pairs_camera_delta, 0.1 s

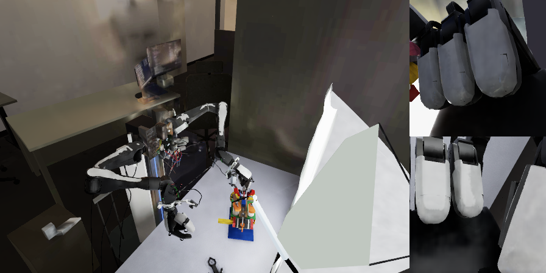R -62 418 1035, 56 58 -59, 26 -80 -54, 30, tips 33 102 75, 35 46 80, 22 77 10, 38 76 -3, 52 74 -17. L 196 315 1354, -17 88 -44, 98 17 -3, 16, tips 33 -90 73, 34 -47 74, 21 -71 12, 35 -70 -1, 51 -70 -13. Camera 1092, 0 -85 -53

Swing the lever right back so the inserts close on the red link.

R: position x=+0 y=+0 z=+0 rotation rx=-0.1 ry=+0.0 rz=+0.0 grip=+5 thumb thumb_x=+0 thumb_y=-1 thumb_z=+0 index index_x=+0 index_y=+0 index_z=+0 middle middle_x=+0 middle_y=+0 middle_z=+0 ring ring_x=+0 ring_y=+0 ring_z=+0 | L: position x=-3 y=-1 z=+1 rotation rx=+0.0 ry=-0.1 rz=+0.1 grip=-16 index index_x=+0 index_y=+0 index_z=+0 ring ring_x=+0 ring_y=+0 ring_z=+0
